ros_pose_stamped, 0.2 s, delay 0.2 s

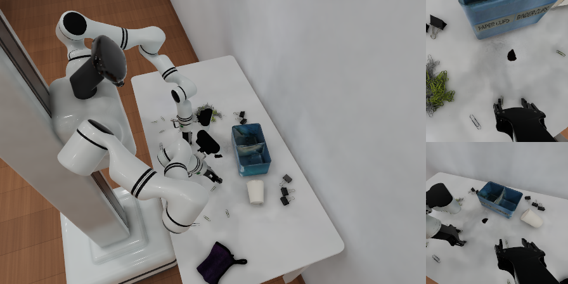R 315 -177 126, 43 17 -89, 37 -93 0, 62. L 276 46 15, -3 -5 -100, -51 -86 6, 62. Camera 129 -678 1088, 20 54 -82, 94 -34 0
right_pose: {position: {x: 0.3149, y: -0.1766, z: 0.1260}, orientation: {x: -0.953, y: -0.185, z: -0.234, w: 0.045}}
right_gripper: {position: 0.0620}
left_pose: {position: {x: 0.2758, y: 0.0462, z: 0.0150}, orientation: {x: 0.965, y: -0.262, z: -0.008, w: 0.028}}
left_gripper: {position: 0.0620}

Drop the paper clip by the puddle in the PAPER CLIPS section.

right_pose: {position: {x: 0.3147, y: -0.1768, z: 0.1259}, orientation: {x: -0.953, y: -0.185, z: -0.234, w: 0.045}}
left_pose: {position: {x: 0.2612, y: 0.0137, z: 0.0157}, orientation: {x: 0.972, y: -0.232, z: -0.007, w: 0.028}}
